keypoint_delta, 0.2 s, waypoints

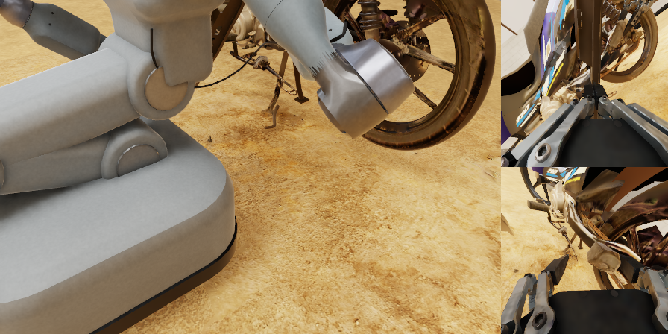R 142 349 1110, 16 42 89, 92 -40 2, 84. L -118 383 1199, 94 -10 33, 32 65 -69, 2. Camera 767, 0 59 81, 100 0 0

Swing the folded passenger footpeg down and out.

R470516503500498499493504501 L500500500498497503501503497
